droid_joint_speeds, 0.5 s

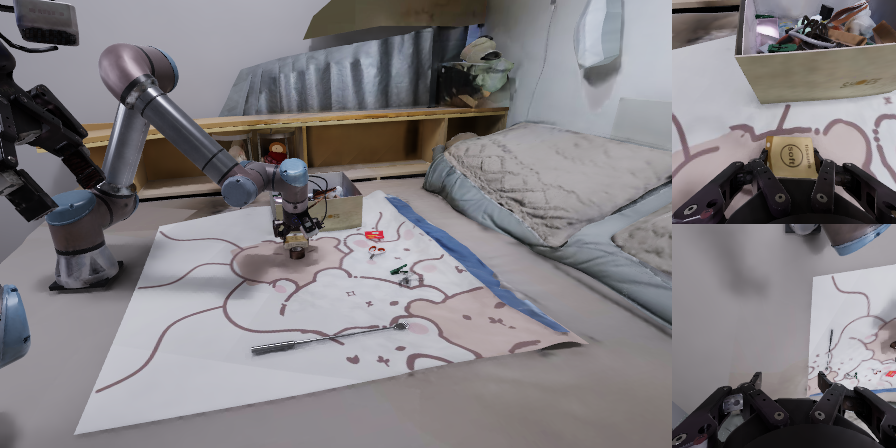R joints 45 -126 110 -95 -70 -41, 379 -371 421, 48 0 -88, 1 100 0, 88. L joints 76 -62 107 -127 -63 75, 592 417 23, 0 46 -89, 100 -1 0, 69. Camera 570 -731 522, 12 93 -36, 99 -13 0

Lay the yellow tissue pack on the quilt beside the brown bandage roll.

[0.00, 0.00, 0.00, 0.00, 0.00, 0.00, 0.00, -0.02, -0.04, -0.01, 0.05, 0.00, -0.02, 0.03]
